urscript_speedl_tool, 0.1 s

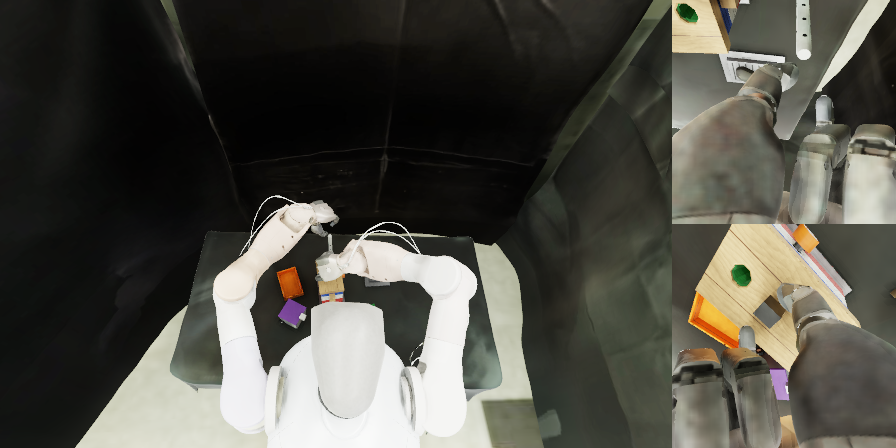R -33 1193 585, -7 86 50, 99 0 14, 41, tips -49 -73 200, -46 -123 200, -22 -78 97, -3 -80 91, 16 -86 80. L -38 1143 742, 8 99 13, 58 -15 80, 31, tips -45 77 196, -42 115 196, -25 78 97, -3 80 93, 15 86 83. Camera 1352, -1 83 56, 100 1 0

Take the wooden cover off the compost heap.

speedl(in_tool([-0.001, -0.002, 0.009, 0.00, 0.00, 0.00]), a=5) # right
rq_move(146) # right
set_thumb([0.000, 0.000, 0.000]) # right
set_index([0.000, 0.000, 0.000]) # right
set_middle([0.000, 0.000, 0.000]) # right
set_ring([0.000, 0.000, 0.000]) # right
set_little([0.000, 0.000, 0.000]) # right
speedl(in_tool([0.000, 0.000, 0.000, 0.00, 0.00, 0.00]), a=5) # left
rq_move(168) # left
set_thumb([0.000, 0.000, 0.000]) # left
set_index([0.000, 0.000, 0.000]) # left
set_middle([0.000, 0.000, 0.000]) # left
set_ring([0.000, 0.000, 0.000]) # left
set_little([0.000, 0.000, 0.000]) # left
